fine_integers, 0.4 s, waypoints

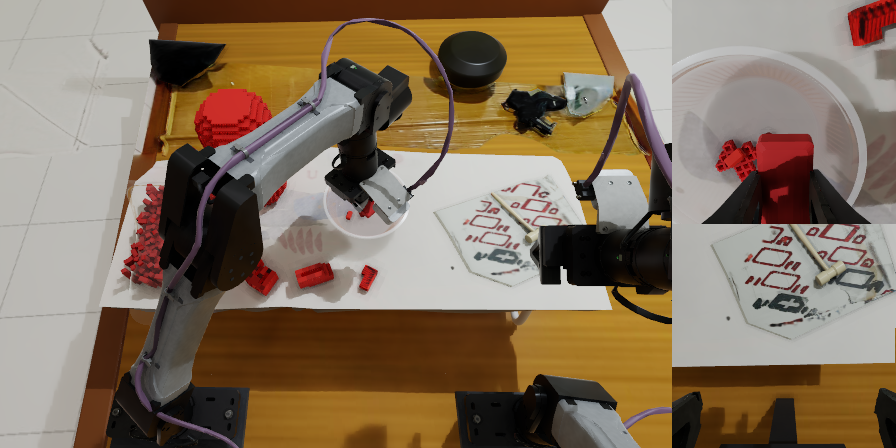R 195 -289 221, 41 1 -91, 0 -100 -1, 89. L 343 -22 100, -10 -9 -99, -70 71 1, 23. Camera -1 0 700, 44 4 -89, 2 -100 -4
19475,-28877,22094,-30660,-49,-6524,8864,34304,-2187,10015,11420,-27881,649,2291

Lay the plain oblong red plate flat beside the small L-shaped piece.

19465,-28875,22107,-30660,-51,-6528,8892,29475,-5789,10860,11112,-28014,744,1640
